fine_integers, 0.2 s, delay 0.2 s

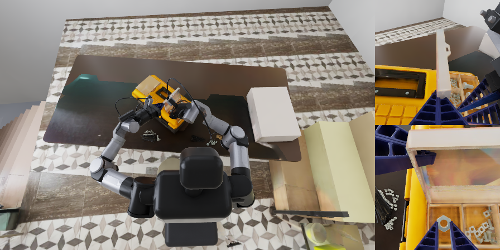R 537 111 242, 45 51 -73, 76 -66 0, 16. L 558 158 313, 69 -67 -25, -66 -74 14, 2. Camera -43 35 1336, 40 -2 -92, -3 -100 1
53702,11072,24207,-24306,-11107,-9573,1574,55806,15779,31281,20316,-6578,14779,186

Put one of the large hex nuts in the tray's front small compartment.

54626,11729,21705,-24363,-10998,-9564,0,55823,15793,31280,20332,-6605,14783,0
